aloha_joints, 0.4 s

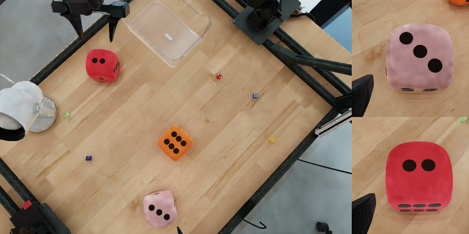R joints -46 140 124 -71 -45 -87, 277 -45 118, -45 54 -71, 76 65 0, 79. L joints -52 119 97 -84 -32 -119, -226 191 126, 51 -30 -81, -50 -86 0, 79. Camera -105 21 705, 11 -10 -99, -71 -71 0
[-0.902, 2.083, 1.694, -1.464, -0.556, -2.086, 0.99, -0.803, 2.436, 2.164, -1.243, -0.789, -1.521, 0.99]

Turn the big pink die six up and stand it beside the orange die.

[-0.836, 2.067, 1.517, -1.262, -0.571, -2.007, 1.00, -0.803, 2.436, 2.164, -1.243, -0.789, -1.521, 1.00]
